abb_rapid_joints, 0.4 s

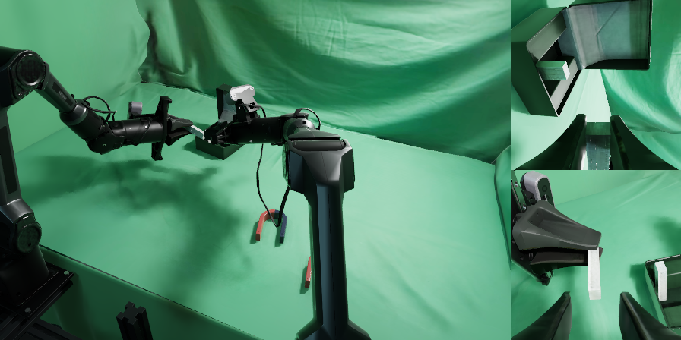R joints 27 137 -107 84 52 -94, 435 130 121, 9 93 -35, 95 -19 -25, 31. L joints 2 103 -40 37 -50 -102, 440 217 111, 87 -43 -25, 20 -17 97, 15. Camera -304 -330 655, 72 35 -60, 44 -90 1
T_ROB_R: MoveAbsJ [27.2,137.4,-107.3,84.5,52.2,-93.8], vmax, fine, tool0;
T_ROB_R: g_MoveTo 31.2;
T_ROB_L: MoveAbsJ [2.4,102.8,-39.7,36.5,-49.7,-102.4], vmax, fine, tool0;
T_ROB_L: g_MoveTo 15.3;

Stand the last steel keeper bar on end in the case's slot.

T_ROB_R: MoveAbsJ [22.5,130.8,-110.8,50.1,44.2,-48.5], vmax, fine, tool0;
T_ROB_R: g_MoveTo 39.6;
T_ROB_L: MoveAbsJ [-8.5,104.2,-44.9,10.7,-42.8,-47.5], vmax, fine, tool0;
T_ROB_L: g_MoveTo 0.0;
